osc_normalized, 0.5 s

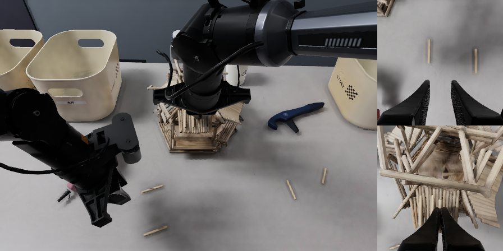R 351 -20 132, 43 2 -90, 4 -100 0, 3. L 213 118 66, 14 -34 -93, -93 -36 -1, 26. Camera -18 -2 463, 71 0 -71, 2 -100 1

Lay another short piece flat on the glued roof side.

[0.009, 0.003, -0.023, 0.000, 0.000, 0.000, 1.00, 0.000, 0.000, 0.000, 0.000, 0.000, 0.000, 0.48]
